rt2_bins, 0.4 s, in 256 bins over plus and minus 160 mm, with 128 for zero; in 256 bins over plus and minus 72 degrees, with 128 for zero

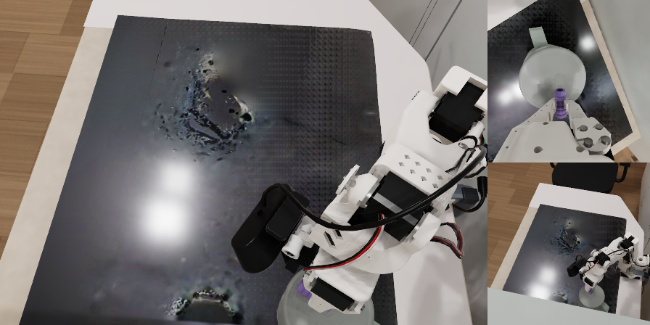R 146 202 132, 15 22 -96, 48 83 27, 7. Camera 210 260 526, 3 -45 -89, -100 -6 0

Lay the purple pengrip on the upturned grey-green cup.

0 120 130 124 125 130 133 251
